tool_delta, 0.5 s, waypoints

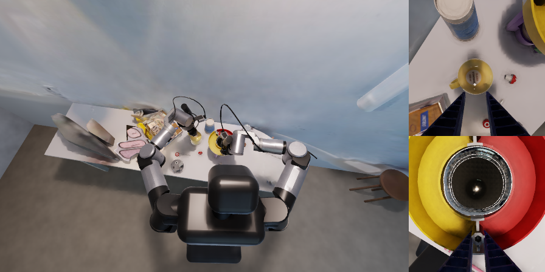R 143 1096 376, -11 97 23, 89 -1 45, 17. L -82 1102 516, 25 96 14, 48 0 -88, 33. Camera 1270, -1 92 40, 100 1 0

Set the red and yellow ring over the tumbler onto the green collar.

R499500505500500500483 L500500500500500500501
